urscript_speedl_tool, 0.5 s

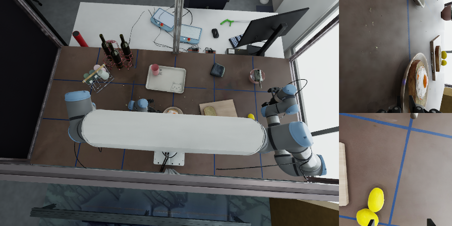R 838 1391 460, 4 99 -10, 99 -2 15, 88. L -51 1553 439, 81 57 -11, 56 -82 -8, 19. Camera 1584, 1 96 28, 100 -1 0

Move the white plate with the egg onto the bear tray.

speedl(in_tool([0.000, 0.000, 0.000, 0.00, 0.00, 0.00]), a=5) # right
rq_move(0) # right
speedl(in_tool([0.000, 0.004, 0.011, 0.00, 0.00, 0.00]), a=5) # left
rq_move(198) # left
